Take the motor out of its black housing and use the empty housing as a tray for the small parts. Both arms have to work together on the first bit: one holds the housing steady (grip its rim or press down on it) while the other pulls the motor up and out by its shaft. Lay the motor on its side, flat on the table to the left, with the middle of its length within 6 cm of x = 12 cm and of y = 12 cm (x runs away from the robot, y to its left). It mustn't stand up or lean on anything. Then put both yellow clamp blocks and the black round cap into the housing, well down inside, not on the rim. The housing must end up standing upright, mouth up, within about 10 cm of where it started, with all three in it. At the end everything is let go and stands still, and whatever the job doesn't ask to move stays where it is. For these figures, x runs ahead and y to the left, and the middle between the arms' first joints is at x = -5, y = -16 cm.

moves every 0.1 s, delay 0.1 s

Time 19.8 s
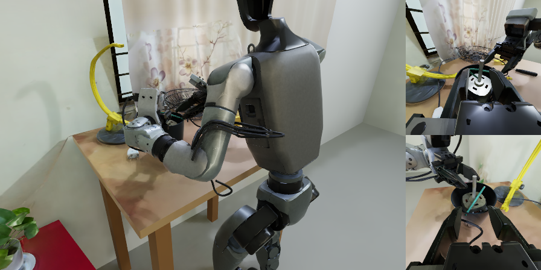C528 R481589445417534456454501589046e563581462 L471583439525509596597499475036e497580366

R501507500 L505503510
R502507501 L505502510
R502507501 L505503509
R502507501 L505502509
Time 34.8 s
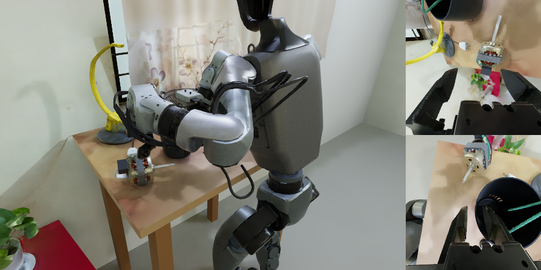C528 R487596426457581460429497571026e538560468 L459586397475582551532557424081e508555346

R497494497
R497494497
R497494496
R497494496
R497494497
R497494497
R497494496
R497494496
R497494496
R497494497
R497494497
R497494496
R497494496
R497494497
R499484498
R501473500
R507471513499499502500
R511475525499499501500
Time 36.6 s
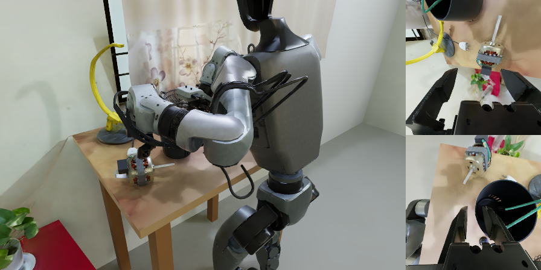C528 R488592427457581460429497570026e539559469 L459586397475582551532557424081e508555346

R512481527e520476527
R512487527498496501500e525476525
R512493524497494501500
R513497527498494501500
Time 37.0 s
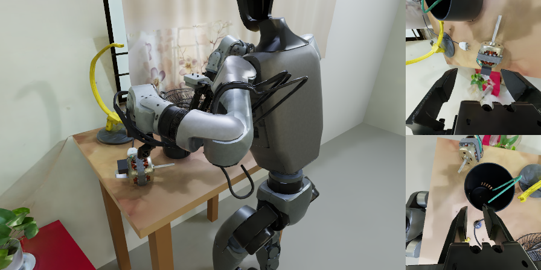C528 R494588440459582460430499571026e546552478 L459586397475582551532557424081e508555346

R505496518499496503500
R506501516499496502524
R509507521499496501524
R511510531500496501513
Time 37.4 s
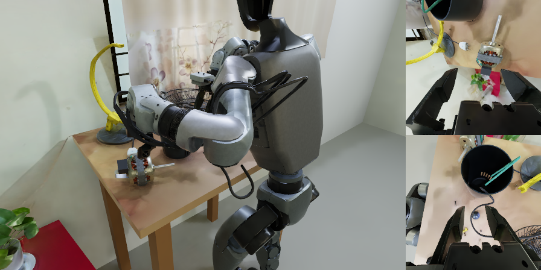C528 R498590448462582458427502569042e554549482 L459586397475582551532557424081e508555346

R509517523500496502500
R507520515501496502500
R505520509501496502500
R503515509501497503500
